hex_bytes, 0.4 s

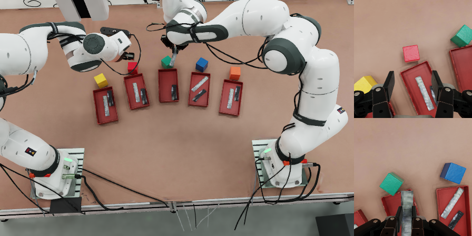R -12 1034 809, 2 100 2, 97 -1 -26, 19. L -251 1000 747, 9 87 49, 99 -1 -16, 58. Camera 1214, 0 92 40, 100 0 0

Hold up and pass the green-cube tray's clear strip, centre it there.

7EF7FD8118067FD80FFFD668C4278F7CB9CF898571
